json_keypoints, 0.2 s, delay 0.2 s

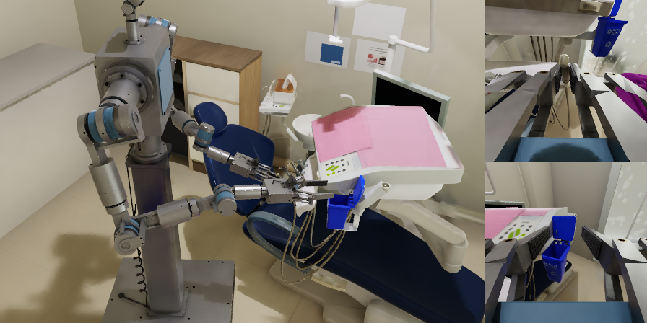R 635 -210 1180, 97 22 -10, 22 -97 -1, 59. L 501 34 1024, 93 -19 -31, -20 -98 2, 13. Base. Camera 403 -1509 2172, -3 82 -56, 100 4 0
{"right": {"points": [518.9, -236.9, 1191.7, 626.6, -171.9, 1180.5, 644.1, -248.5, 1179.6]}, "left": {"points": [389.5, 57.3, 1060.5, 498.1, 17.9, 1023.9, 504.6, 50.3, 1023.3]}, "base": [0.0, 0.0, 0.000]}

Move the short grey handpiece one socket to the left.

{"right": {"points": [519.0, -236.8, 1191.6, 626.5, -171.1, 1180.5, 644.3, -249.1, 1179.6]}, "left": {"points": [355.7, 96.7, 1063.7, 466.0, 63.5, 1028.3, 469.9, 83.1, 1028.0]}}
